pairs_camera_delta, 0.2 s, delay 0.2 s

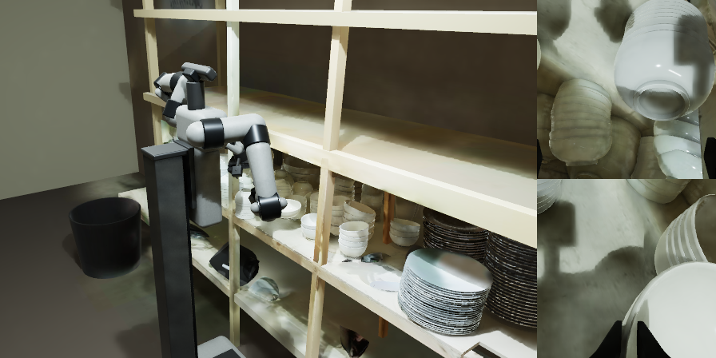R 16 118 2008, 18 27 95, 88 -48 -2, 8. L -93 -15 2054, 23 78 59, -96 7 27, 88. Camera 906, 0 -94 -34

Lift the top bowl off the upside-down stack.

R: position x=+52 y=-39 z=-27 rotation rx=+3.0 ry=+7.6 rz=-3.0 grip=-8 | L: position x=-6 y=+13 z=+18 rotation rx=+3.8 ry=-0.6 rz=+2.4
